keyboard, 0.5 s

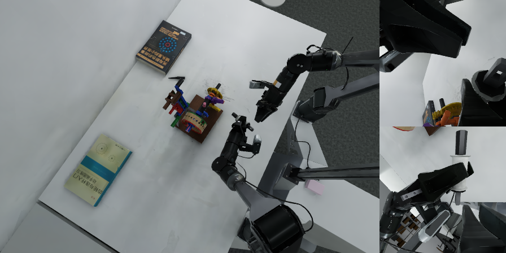R 262 696 217, -33 72 -61, 76 58 28, 16. L 213 739 218, 44 29 85, 15 91 -39, 23. Camera 876, 0 97 26, 100 0 0

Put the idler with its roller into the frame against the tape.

L> d4 f3 e1 j1 x11
